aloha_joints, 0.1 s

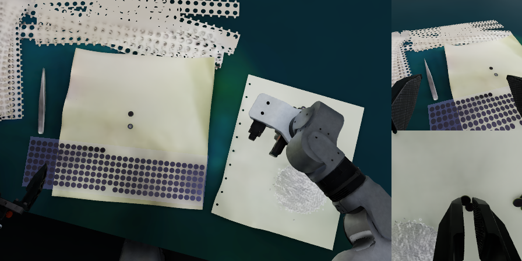R joints -52 -47 43 -2 -4 72 68, 286 -162 27, 7 15 -99, 87 -50 -1, 9. L joints 6 28 58 -32 -16 51 -72, 229 278 157, 87 -38 -31, -38 -92 6, 82. Camera 149 -1 864, 17 0 -98, 0 -100 0
[0.104, 0.483, 1.013, -0.563, -0.277, 0.892, -1.249, 1.00, -0.907, -0.822, 0.754, -0.031, -0.065, 1.263, 1.186, 0.11]

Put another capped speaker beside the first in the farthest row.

[0.104, 0.483, 1.013, -0.563, -0.277, 0.892, -1.249, 1.00, -0.919, -0.828, 0.755, -0.024, -0.062, 1.262, 1.194, 0.02]
